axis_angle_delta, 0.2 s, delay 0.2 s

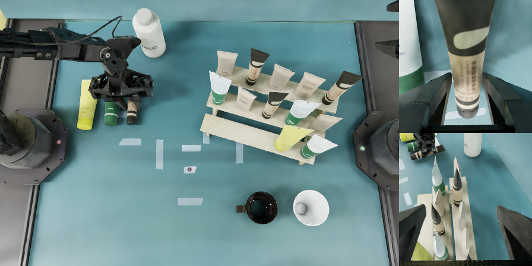R 90 -254 404, 33 80 -50, 92 -39 0, 62. L 112 207 25, -23 -10 -97, -1 -99 10, 27. Camera -173 -2 778, 27 3 -96, 2 -100 -3

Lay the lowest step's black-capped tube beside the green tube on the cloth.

right position: 0.0 0.0 0.0; rotation: -0.89 0.35 0.30 0.1
left position: -0.2 0.4 -1.2; rotation: 0.57 0.68 0.46 2.5; gripper: 1.2
